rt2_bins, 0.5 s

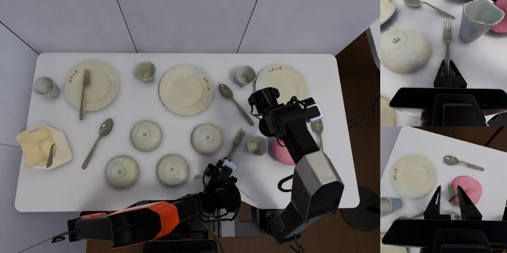R 334 -347 139, 22 -67 -71, -95 -31 0, 34. L 223 -152 13, 74 -41 -53, -48 -88 0, 12. Camera 152 -2 850, 23 -2 -97, 1 -100 2

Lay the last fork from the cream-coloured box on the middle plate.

0 113 159 127 128 130 148 162 126 131 133 128 128 128 190
